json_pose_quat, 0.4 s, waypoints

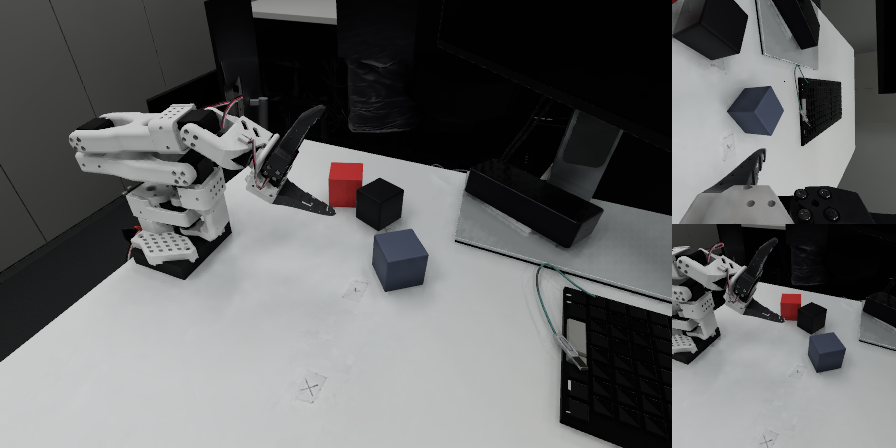R 186 32 111, 85 16 -50, 51 -8 86, 114. Camera 326 -288 353, -31 72 -62, 92 39 -1
{"arm": {"position": [0.186, 0.032, 0.111], "rotation": [0.287, 0.609, 0.614, 0.411], "gripper": 0.114}}

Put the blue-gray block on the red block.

{"arm": {"position": [0.190, 0.033, 0.107], "rotation": [0.248, 0.657, 0.585, 0.407], "gripper": 0.097}}
